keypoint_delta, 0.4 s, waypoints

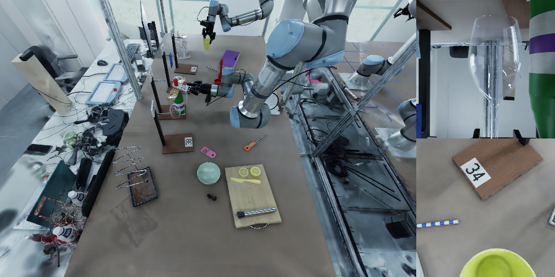R 9 820 1743, -17 97 -19, -73 1 68, 76. L -128 803 1052, -98 0 21, -21 0 -98, 39. Camera 996, 2 80 59, 100 -2 0

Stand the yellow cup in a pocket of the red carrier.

R532536359505504544541502451 L500500500499500496501500504
